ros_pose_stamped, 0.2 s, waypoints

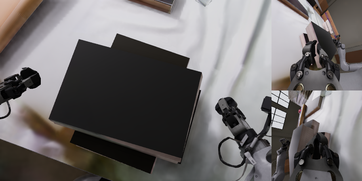R 481 -178 150, 71 63 -30, 21 -61 -77, 0. L 356 345 207, 77 -62 -16, -29 -57 77, 0. Camera 247 10 877, 24 8 -97, 33 -94 0
right_pose: {position: {x: 0.4812, y: -0.1783, z: 0.1498}, orientation: {x: -0.803, y: 0.085, z: -0.398, w: 0.435}}
right_gripper: {position: 0.0000}
left_pose: {position: {x: 0.3556, y: 0.3454, z: 0.2069}, orientation: {x: 0.758, y: 0.083, z: 0.456, w: 0.459}}
left_gripper: {position: 0.0000}

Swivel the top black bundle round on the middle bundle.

right_pose: {position: {x: 0.4906, y: -0.1672, z: 0.1463}, orientation: {x: -0.785, y: 0.112, z: -0.357, w: 0.493}}
left_pose: {position: {x: 0.3382, y: 0.3391, z: 0.1847}, orientation: {x: 0.752, y: 0.117, z: 0.400, w: 0.510}}
